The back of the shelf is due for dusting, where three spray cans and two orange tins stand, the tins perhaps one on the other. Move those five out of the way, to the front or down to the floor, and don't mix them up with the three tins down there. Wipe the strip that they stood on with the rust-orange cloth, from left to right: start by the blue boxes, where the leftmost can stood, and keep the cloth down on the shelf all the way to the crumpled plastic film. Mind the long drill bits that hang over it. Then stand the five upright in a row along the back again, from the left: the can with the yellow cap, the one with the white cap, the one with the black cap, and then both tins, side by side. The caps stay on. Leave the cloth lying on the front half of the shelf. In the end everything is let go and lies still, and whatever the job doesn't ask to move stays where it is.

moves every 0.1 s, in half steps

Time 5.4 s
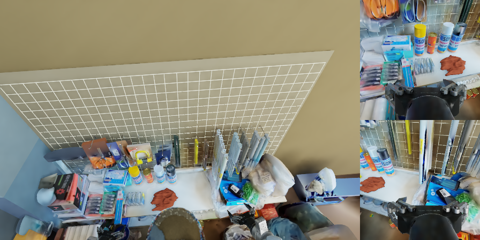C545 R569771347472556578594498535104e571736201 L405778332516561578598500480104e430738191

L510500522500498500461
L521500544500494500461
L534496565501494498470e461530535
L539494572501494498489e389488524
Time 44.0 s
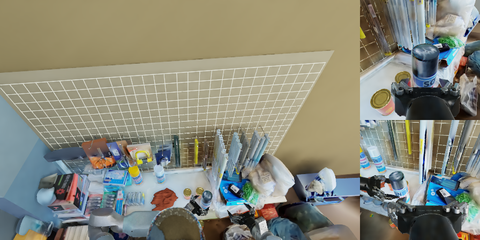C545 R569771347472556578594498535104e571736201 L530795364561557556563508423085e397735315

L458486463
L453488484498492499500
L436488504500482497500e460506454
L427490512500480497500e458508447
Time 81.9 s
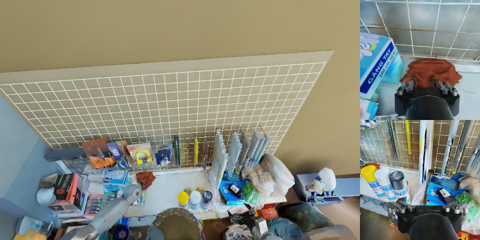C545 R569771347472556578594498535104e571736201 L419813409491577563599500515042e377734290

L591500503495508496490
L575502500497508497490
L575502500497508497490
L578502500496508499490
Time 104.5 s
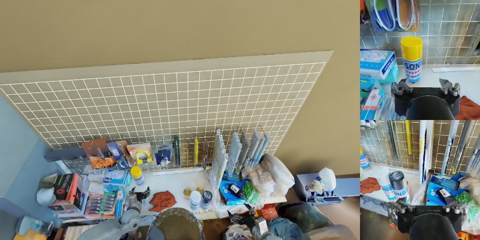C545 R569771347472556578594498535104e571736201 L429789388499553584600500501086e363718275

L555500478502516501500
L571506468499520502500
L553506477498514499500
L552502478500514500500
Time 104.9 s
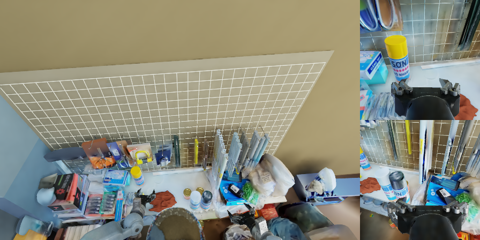C545 R569771347472556578594498535104e571736201 L440789384508553584599502490086e364720275

L560502475500518503500
L577506468499522502500
L552504478498514499500e508518494
L552504478498514499500e509520492
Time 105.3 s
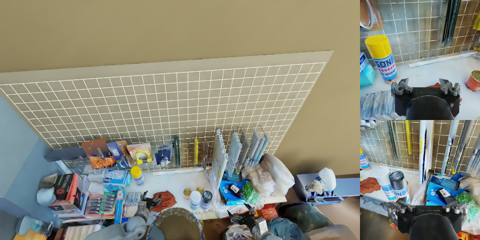C545 R569771347472556578594498535104e571736201 L451790379517554583598503478086e365722275

L560500475500518500500
L575500469500520500500
L550502477499514502500
L552504478500514500500
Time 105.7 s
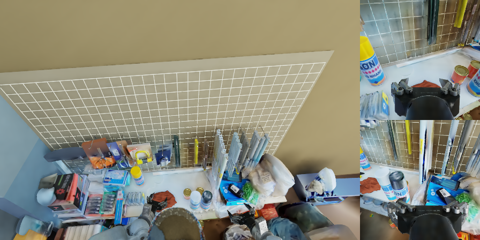C545 R569771347472556578594498535104e571736201 L462791374525554580595503468086e366725275

L560502475502518501500
L574504468499522502500
L551500480499514502500e511520499
L551498483500514500500e514524499
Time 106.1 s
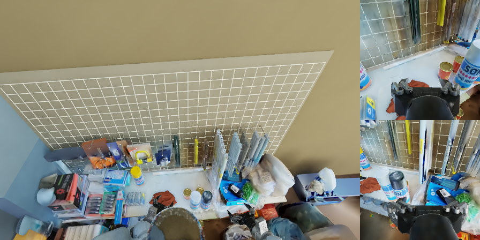C545 R569771347472556578594498535104e571736201 L473791369534555576590505457086e368728277

L562500476500518500500
L571500471500520500500
L549500479500514500500
L551500480502514501500
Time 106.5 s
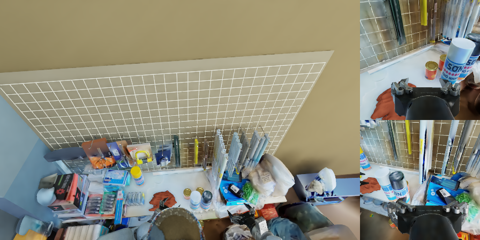C545 R569771347472556578594498535104e571736201 L483792365541555572585505448086e371731278

L562500476502518501500
L570500472500520500500
L545500483500512503500e516522506
L538500485502510501500e516522503
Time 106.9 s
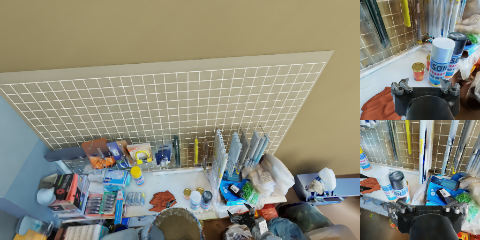C545 R569771347472556578594498535104e571736201 L495792360549556567578507438086e374735281

L538500485500510500500
L534502487500510500500
L530500489500508500500
L522500492500506500500
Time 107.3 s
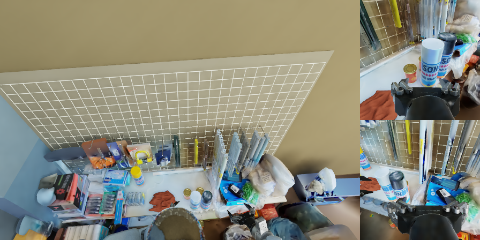C545 R569771347472556578594498535104e571736201 L501793357553556564574506433086e376738282

L521500494500506500500
L517500496
L515498497502504501500
L513498497
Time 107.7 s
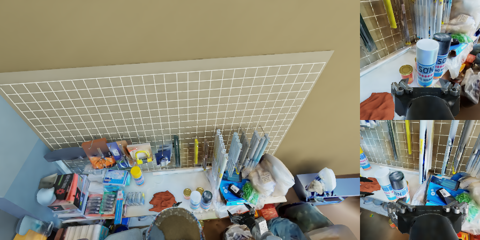C545 R569771347472556578594498535104e571736201 L504793355554556563573507431086e378739284

L513500497500504500500
L513500497e503494518
L508500499500504500500e500492518
L507496501
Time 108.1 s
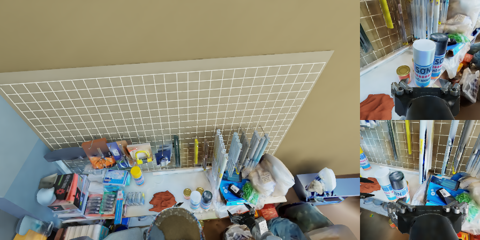C545 R569771347472556578594498535104e571736201 L506793355556556561571506430086e378738286

hold
hold
hold
L519508524
L533514538
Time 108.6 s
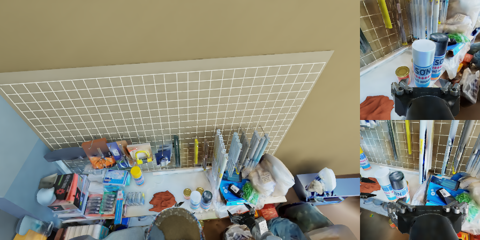C545 R569771347472556578594498535104e571736201 L508794357556556561571506429086e380739288

L535512542
L525510536
L521506531
L518504525
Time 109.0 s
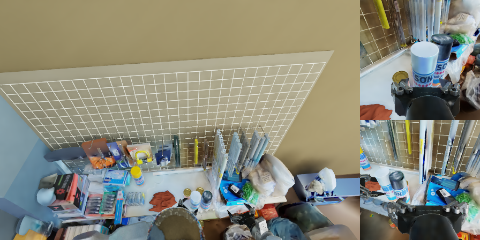C545 R569771347472556578594498535104e571736201 L513796363556556561571506429086e385743293

L516502521
L511502515e512498523
L510500513e509494523
L508500512
